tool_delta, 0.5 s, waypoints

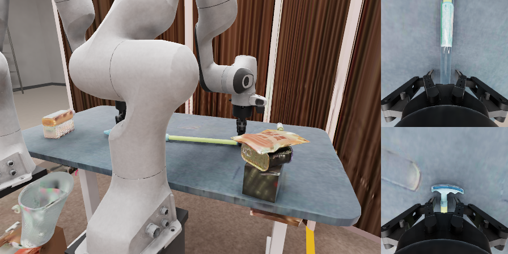R 203 371 881, 0 100 -2, -18 -2 -98, 48. L -285 365 974, -1 100 -1, -17 -1 -99, 58. Camera 393, 0 33 94, 100 0 0

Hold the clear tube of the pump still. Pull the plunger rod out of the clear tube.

R498496495502499499509 L501502502500500500499
